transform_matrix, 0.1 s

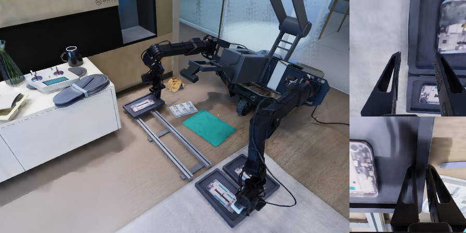R 225 -459 82, -1 1 -100, -100 2 1, 11. L 429 452 112, 1 0 -100, -6 -100 0, 33. Camera 964 611 1024, -48 -58 -66, -77 64 0
right matrix: -0.020 -1.000 -0.009 0.225 -1.000 0.020 0.009 -0.459 -0.009 0.009 -1.000 0.082; gripper: 0.011
left matrix: 0.998 -0.055 0.008 0.429 -0.055 -0.998 0.001 0.452 0.008 -0.001 -1.000 0.112; gripper: 0.033

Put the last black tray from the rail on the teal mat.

right matrix: 0.167 -0.986 -0.015 0.213 -0.986 -0.167 -0.003 -0.428 0.000 0.015 -1.000 0.089; gripper: 0.000
left gripper: 0.034
